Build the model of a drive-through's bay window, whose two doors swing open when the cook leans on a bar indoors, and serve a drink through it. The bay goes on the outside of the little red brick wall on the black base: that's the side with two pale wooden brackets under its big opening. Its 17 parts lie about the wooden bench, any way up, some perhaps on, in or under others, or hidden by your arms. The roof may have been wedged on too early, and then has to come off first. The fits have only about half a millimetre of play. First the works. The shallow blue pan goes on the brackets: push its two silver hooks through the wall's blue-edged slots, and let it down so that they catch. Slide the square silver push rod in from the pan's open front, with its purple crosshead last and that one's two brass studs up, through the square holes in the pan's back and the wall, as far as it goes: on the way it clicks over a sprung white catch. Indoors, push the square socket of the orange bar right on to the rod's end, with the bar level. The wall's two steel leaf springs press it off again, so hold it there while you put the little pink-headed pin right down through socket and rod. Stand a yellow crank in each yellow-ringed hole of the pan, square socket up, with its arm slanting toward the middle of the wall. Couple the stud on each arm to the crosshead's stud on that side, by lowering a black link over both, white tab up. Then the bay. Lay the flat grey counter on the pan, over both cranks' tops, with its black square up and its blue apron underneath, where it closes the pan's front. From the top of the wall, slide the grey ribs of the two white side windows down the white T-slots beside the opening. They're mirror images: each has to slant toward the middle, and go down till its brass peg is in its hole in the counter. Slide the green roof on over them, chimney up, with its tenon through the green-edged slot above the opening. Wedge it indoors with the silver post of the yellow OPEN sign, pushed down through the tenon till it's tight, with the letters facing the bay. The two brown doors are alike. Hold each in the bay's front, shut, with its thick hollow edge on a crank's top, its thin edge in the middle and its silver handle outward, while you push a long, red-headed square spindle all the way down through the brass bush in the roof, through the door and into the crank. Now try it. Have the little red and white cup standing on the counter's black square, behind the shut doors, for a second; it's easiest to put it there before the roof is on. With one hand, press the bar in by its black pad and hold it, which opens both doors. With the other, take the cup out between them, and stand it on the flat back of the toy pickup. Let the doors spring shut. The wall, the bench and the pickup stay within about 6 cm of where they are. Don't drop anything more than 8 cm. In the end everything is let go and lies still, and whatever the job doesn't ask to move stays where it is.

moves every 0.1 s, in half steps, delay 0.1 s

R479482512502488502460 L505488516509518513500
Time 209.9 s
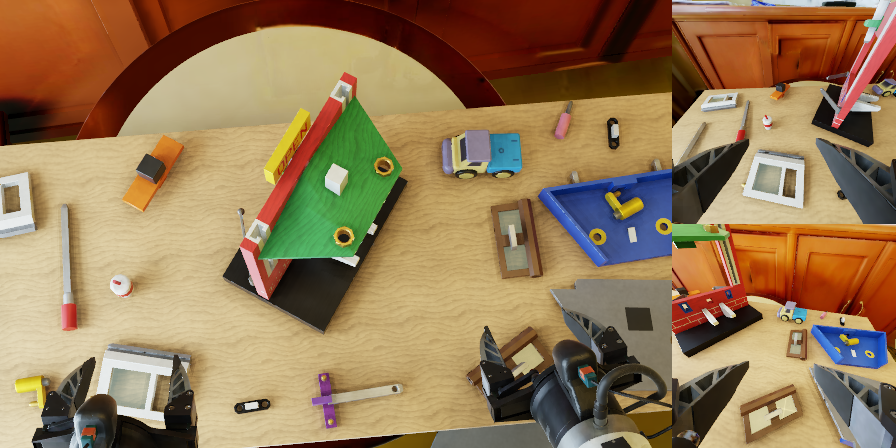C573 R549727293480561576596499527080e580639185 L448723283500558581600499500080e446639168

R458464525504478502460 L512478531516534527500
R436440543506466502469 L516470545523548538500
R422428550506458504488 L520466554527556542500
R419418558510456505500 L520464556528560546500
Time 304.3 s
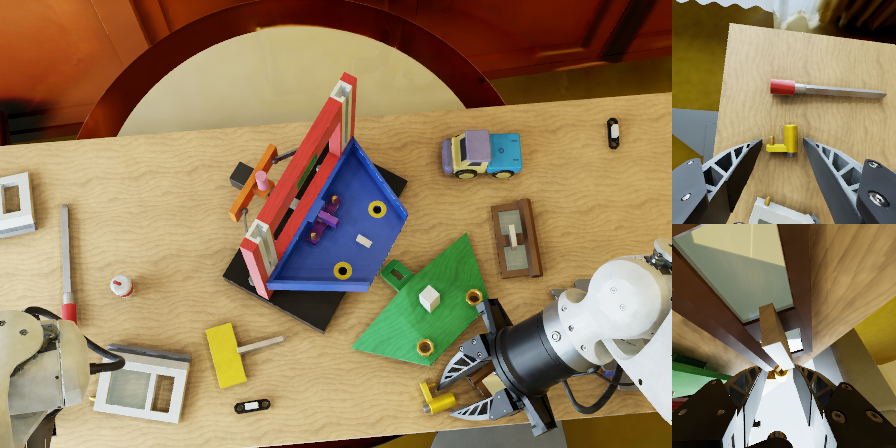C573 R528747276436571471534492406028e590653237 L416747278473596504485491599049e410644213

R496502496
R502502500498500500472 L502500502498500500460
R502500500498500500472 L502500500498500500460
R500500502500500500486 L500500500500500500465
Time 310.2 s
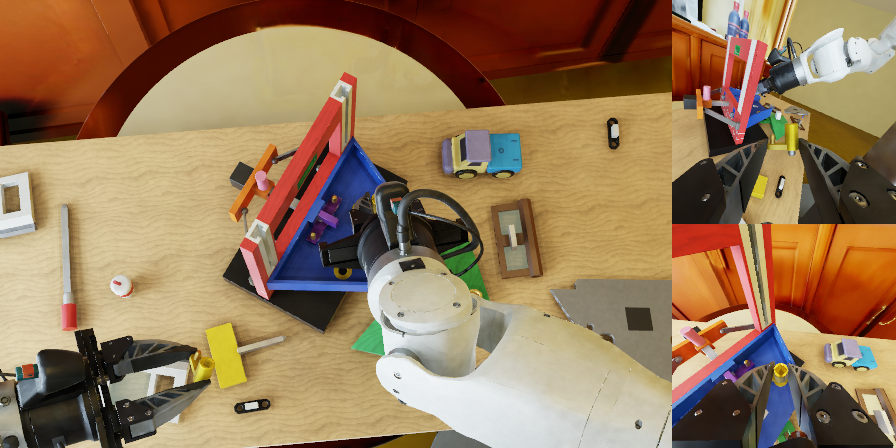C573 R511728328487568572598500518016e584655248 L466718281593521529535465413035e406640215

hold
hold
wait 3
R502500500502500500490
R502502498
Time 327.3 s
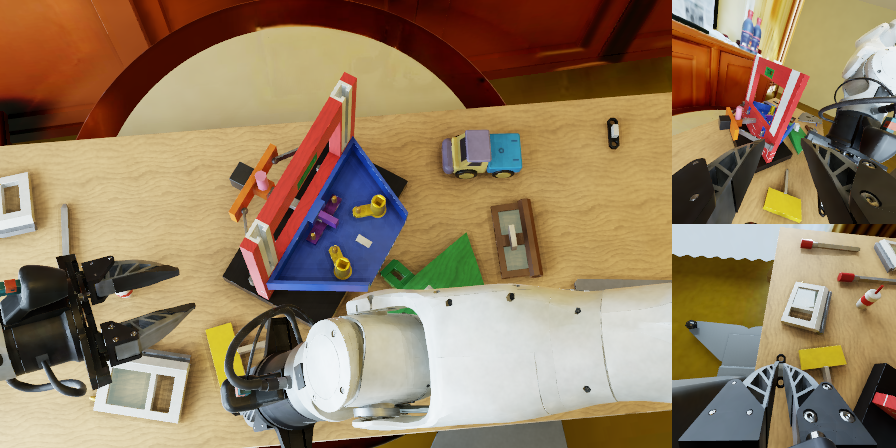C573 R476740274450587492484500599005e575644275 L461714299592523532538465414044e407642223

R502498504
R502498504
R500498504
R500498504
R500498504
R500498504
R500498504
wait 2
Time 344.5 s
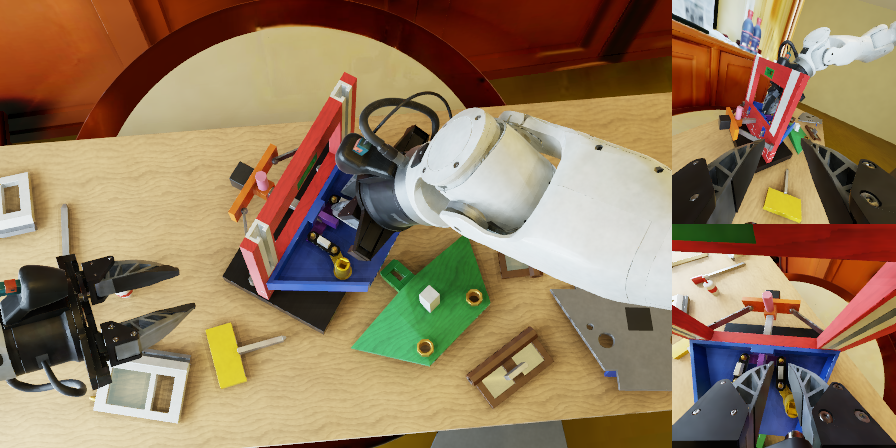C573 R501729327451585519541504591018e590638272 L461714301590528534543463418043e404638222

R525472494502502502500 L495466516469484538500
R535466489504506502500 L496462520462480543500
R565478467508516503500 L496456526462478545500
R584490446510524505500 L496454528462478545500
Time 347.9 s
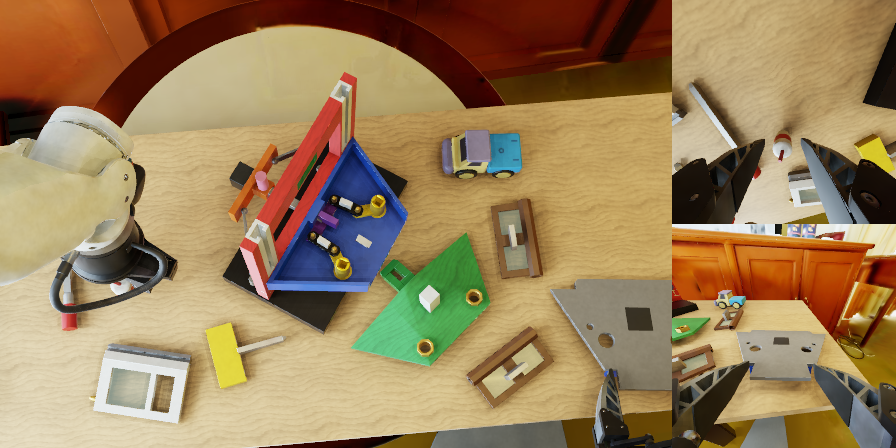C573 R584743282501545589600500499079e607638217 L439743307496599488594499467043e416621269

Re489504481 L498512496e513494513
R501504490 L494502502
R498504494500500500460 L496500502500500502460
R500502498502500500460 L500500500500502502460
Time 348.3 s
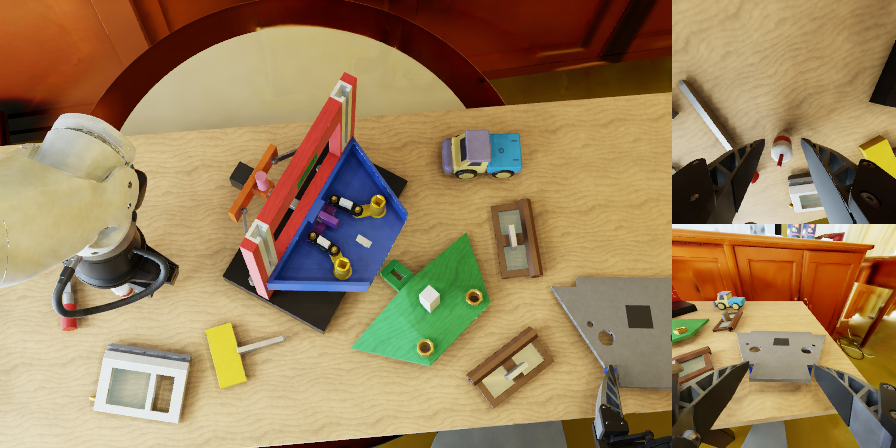C573 R585743282501544590600500499066e606639215 L438745307496599488594500467028e418621271

R498500500502500500460 L500500498500502500472
R498500500500500500460 L500500498500500500479
R500500500500500500460 L498500500500500500479
L498500500500500500479
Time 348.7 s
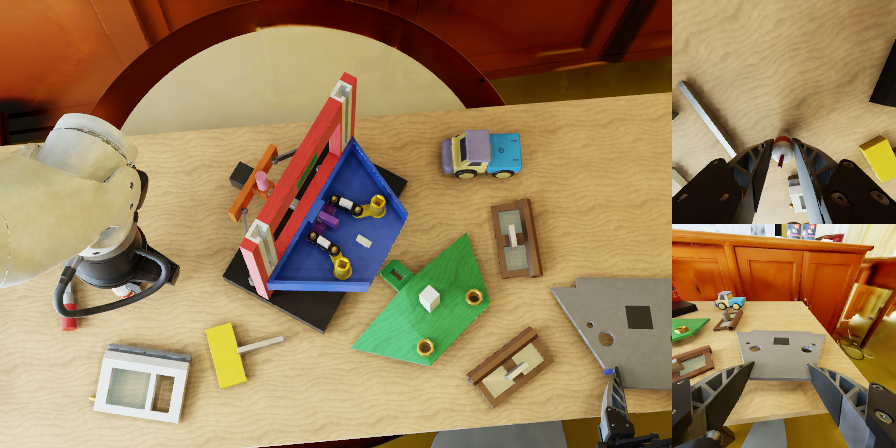C573 R584743282501544590600500499066e606638215 L439745307496599487594500467022e418620271

R500492502 L498492500
R500484502 L498484500
R502474500 L498474500
R504470500 L500468500
R502470500e514476481 L500470502e491470509
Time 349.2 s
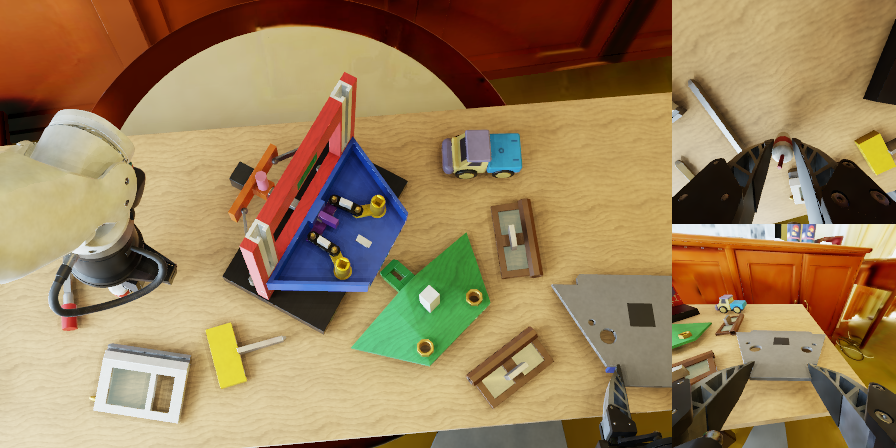C573 R584740282501544590600500498066e608637214 L438741306496599487594500467022e416618271

R502474500e510480479 L502474502e497470512
R501488490 L498484502
R501498492 L498496500
L498500500
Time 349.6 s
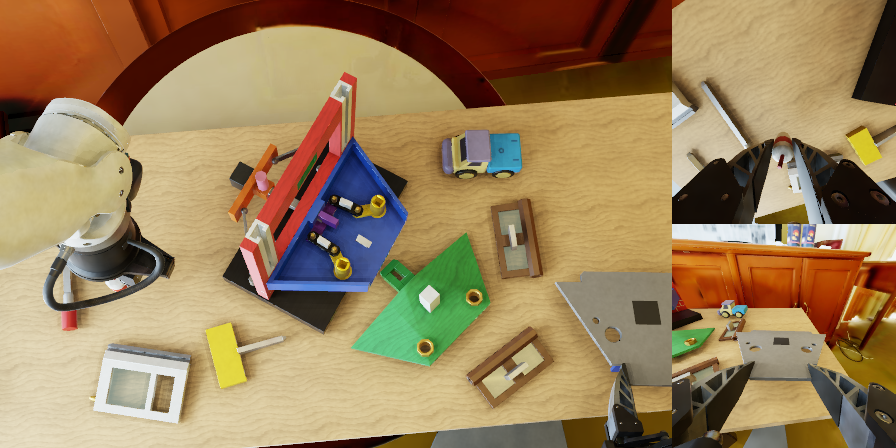C573 R584736282501544590600500499066e610633212 L439737307496599488594500467022e415614272

R502498502
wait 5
R473482510502490502490
R444466518504478502490
R422456526506468502490
R410450527506462504490
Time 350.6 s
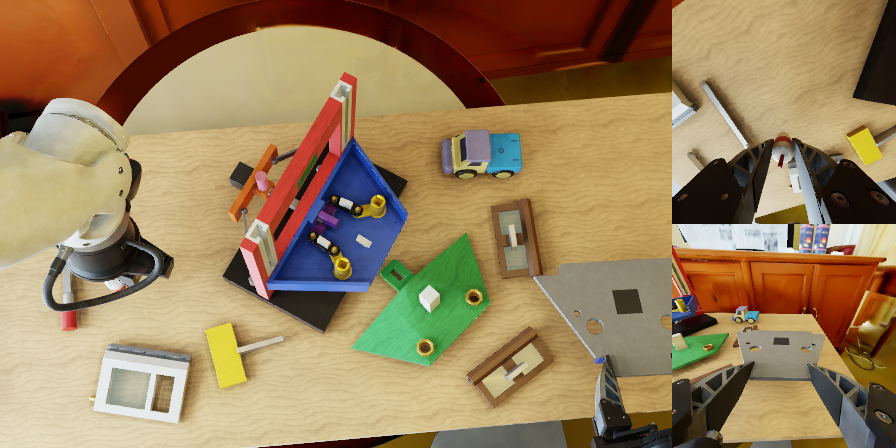C573 R574730285488542590599501512066e612631214 L438737307496599488594500467022e415614272

R402454542508454505490e516486521
R400460552508448505490e510494527
R403468563510448505490
R402472569512444505490
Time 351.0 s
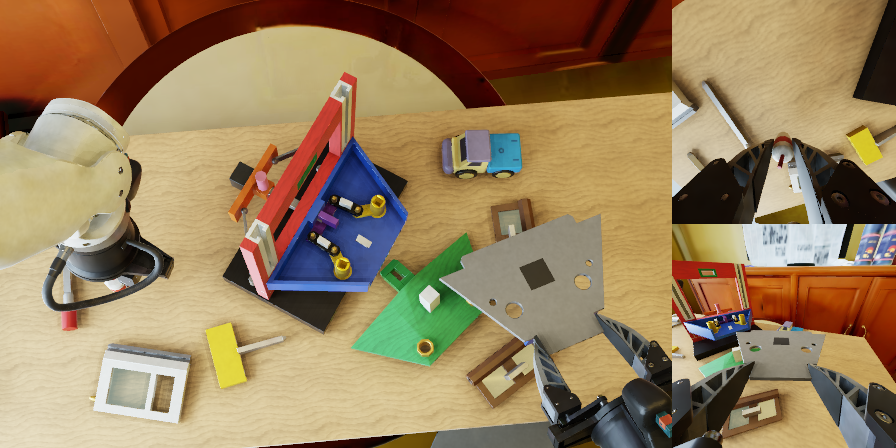C573 R553722293454537581588504548066e614630220 L438737307496599488594500467022e415614272

R402482571514442505490
R402490571514444505490
R405510563512450505490
R405520557511454507490
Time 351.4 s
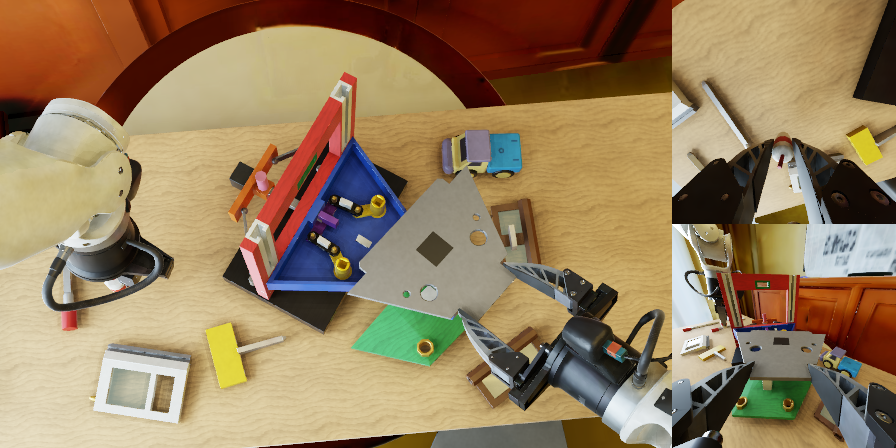C573 R533722303423530557560502580066e610637230 L438737307496599488594500467022e415614272

R422516546510472505490
R438504545508488503490
R456502525502494502490
R471500518
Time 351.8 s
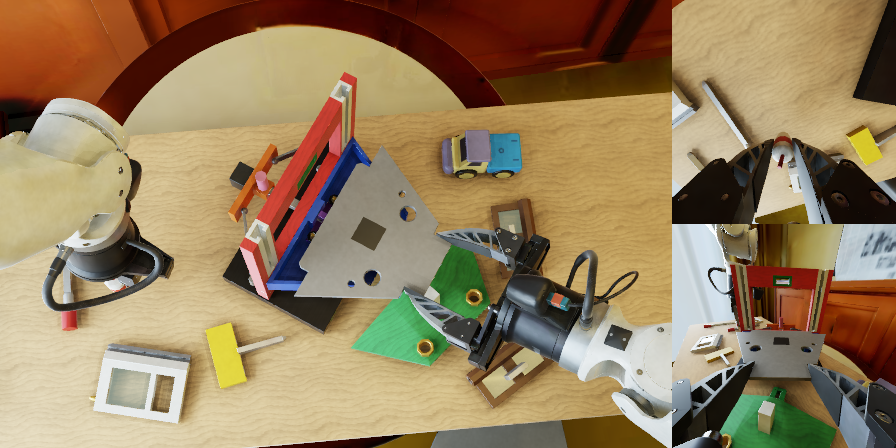C573 R521725310415526547548499588066e602645238 L438737307496599488594500467022e415614272

R483500509
R492500501
hold
hold
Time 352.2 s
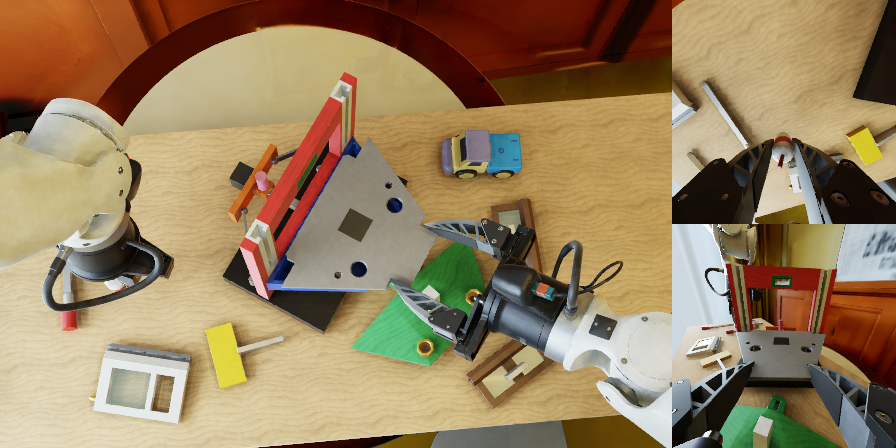C573 R519725311415526546548500588066e600646239 L438737307496599488594500467022e415614272

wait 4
R496500500
R494500500
R494500502
R492500503
R492500505
R494500506
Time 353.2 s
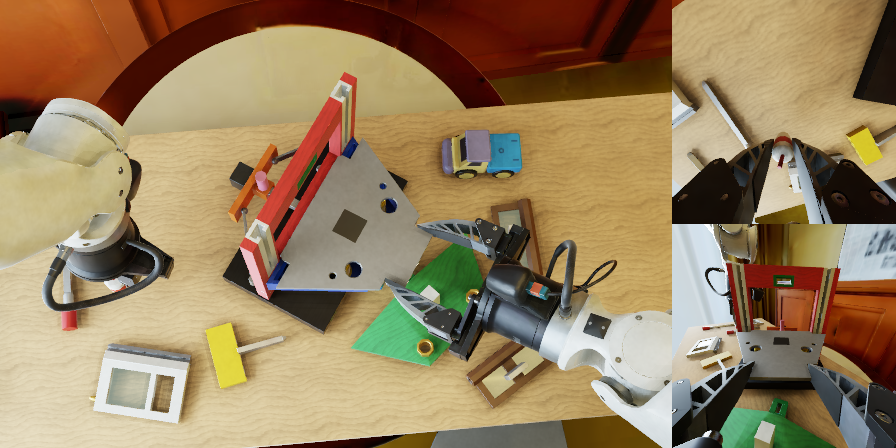C573 R517725311415526546548500588066e600647239 L438737307496599488594500467022e415614272

R494500506
R494500506
R492500505
R492502505
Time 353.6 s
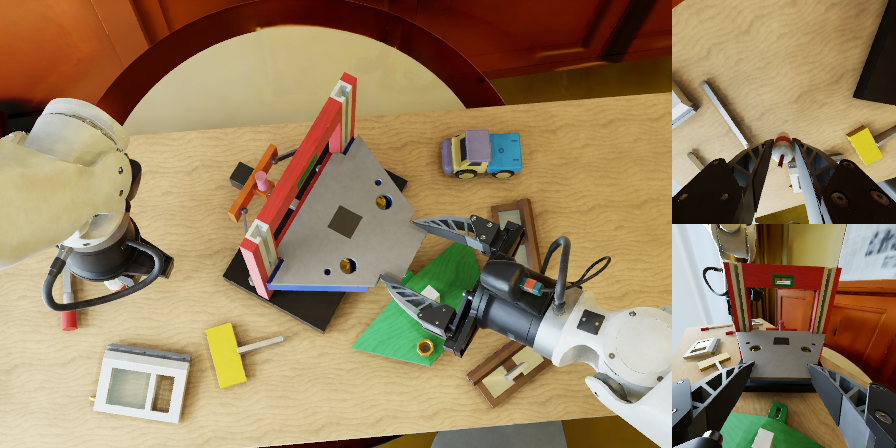C573 R516725312415526546548500588066e599647240 L438737307496599488594500467022e415614272

R492502503
R494500504
hold
hold
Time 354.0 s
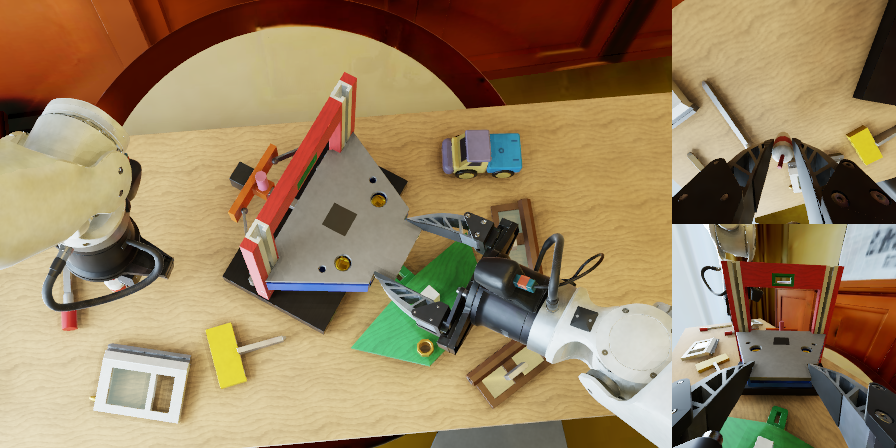C573 R515725313415526546548500588066e598648240 L438737307496599488594500467022e415614272

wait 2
R500502500
R500504500
R500506500
R500506500
R500506500
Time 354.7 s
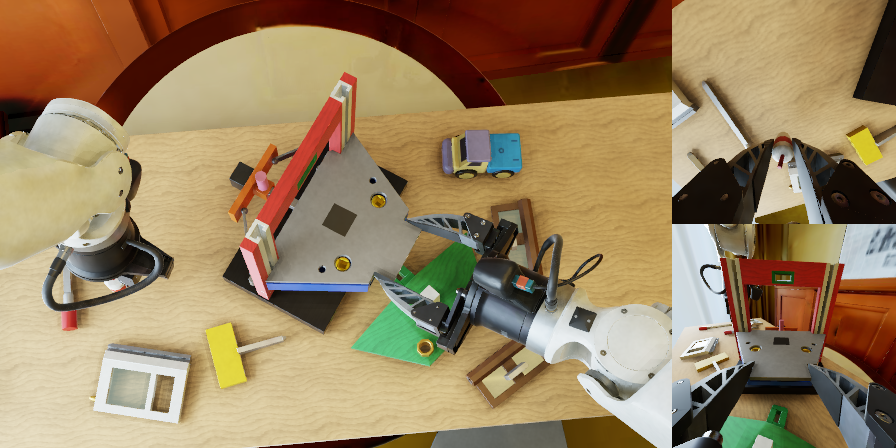C573 R515726313415526547548500588066e597648240 L438737307496599488594500467022e415614272

R500506500
R500508500
R500508500
R500508500
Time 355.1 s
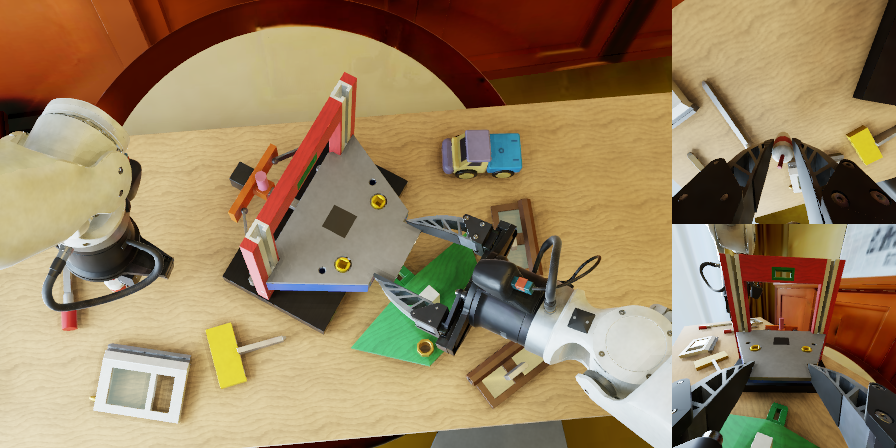C573 R515727313415525547548499588066e596649241 L438737307496599488594500467022e415614272

R500500500
hold
R502500498
R502500498
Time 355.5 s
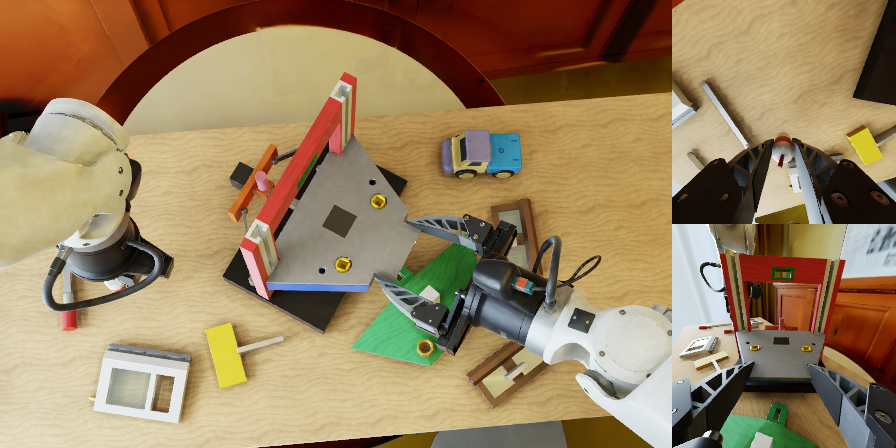C573 R515727313415526546548499588066e596649241 L438737307496599488594500467022e415614272

hold
R502500498500500502514
R502500498500500502513
R502500498500500500511
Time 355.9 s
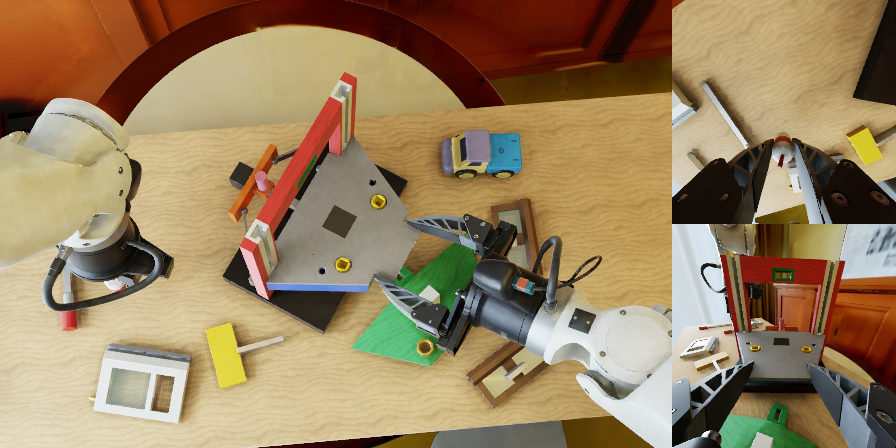C573 R515727313415525546548500588077e596649241 L438737307496599488594500467022e415614272

hold
hold
R504504498
R504504498
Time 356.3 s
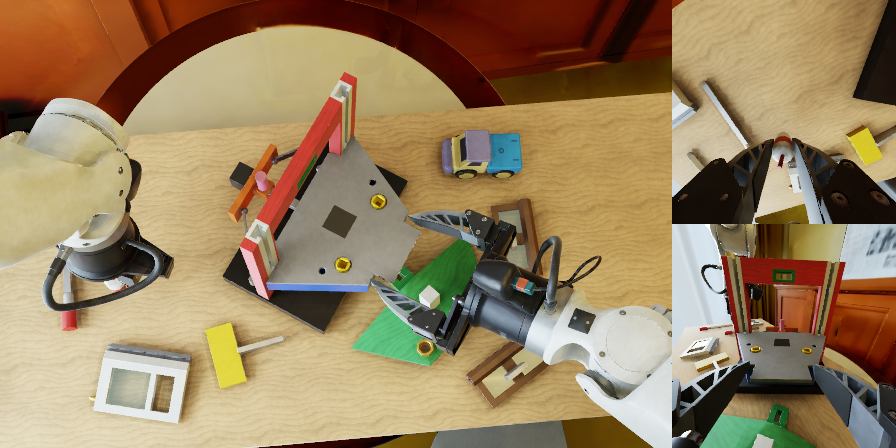C573 R515727313415525546548500588078e597649240 L438737307496599488594500467022e414613271

R510500495 L516470497506508498490
R519498491 L535442495514518497490
R535492487 L555414494523526492490
R545488484 L563398493527530492490
R561480491497496492500 L567390491527532492490
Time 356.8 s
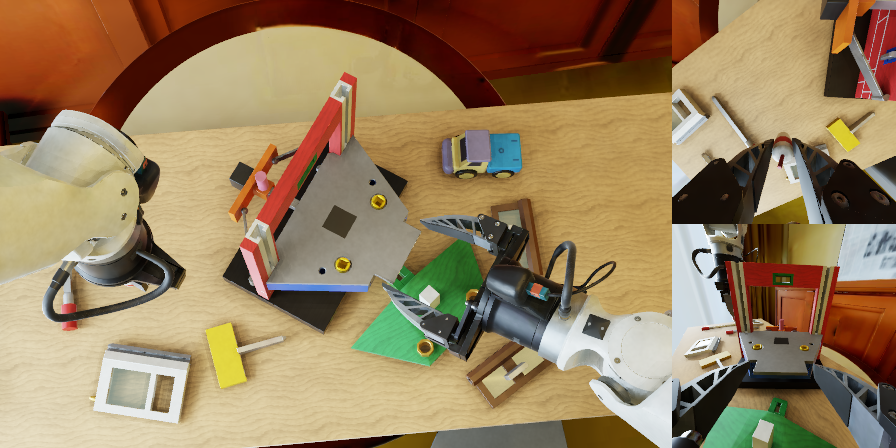C573 R519726311415525547548500588078e600646239 L445724306497600500589503454022e407606268

R572472504493494485500 L571386490529534490490
R575470516493494483500 L571386490529534490490
R565474515493492483500 L571386488529534490490
R537484511497496490500 L573392490527534492490
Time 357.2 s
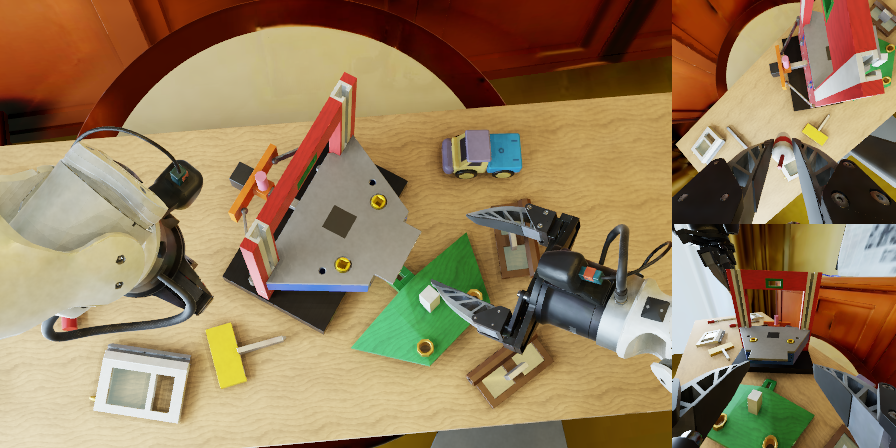C573 R532720312416536541544501590078e609638240 L461699304507597523574511433022e400595262

R515492509 L575398492524536496490
L592432499516544503490
L608464507509550511490
L605508520499556518490
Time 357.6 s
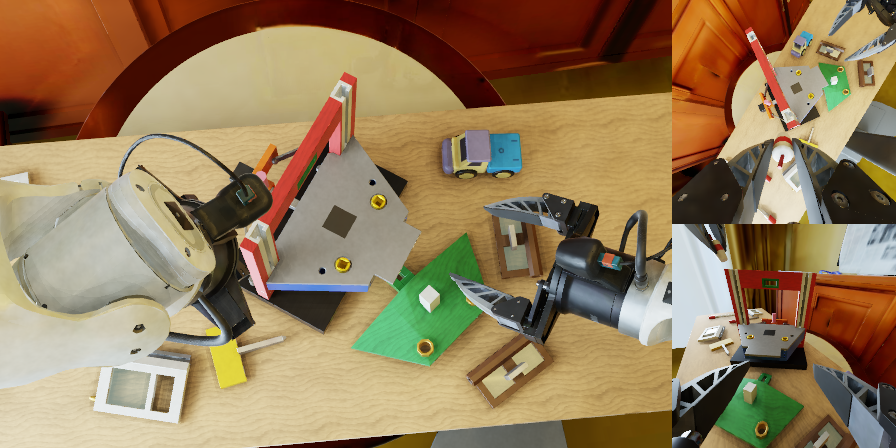C573 R534719313416537541543499590078e611635240 L476685303513594531554519418022e403589264

L594538531490556525490
L566572549484554531490e653474596
L550594556480554530490e674474580
L527600570481552535490
